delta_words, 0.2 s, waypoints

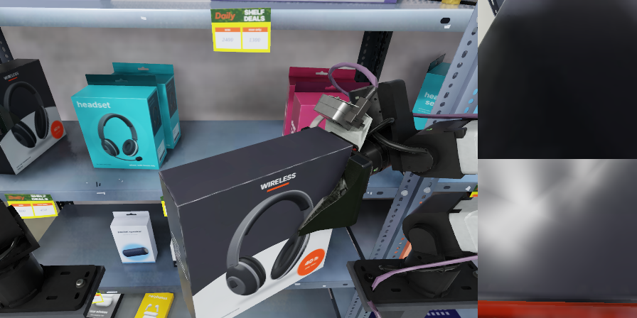R 75 269 284, -87 8 -48, -48 2 87, 62. L -586 293 619, 2 11 99, 100 -1 -2, 86. Camera 424, 1 55 84, 100 -1 0

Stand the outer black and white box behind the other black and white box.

R right 0 close 42 L right 3 up 2 near 1 cw 1 close 41
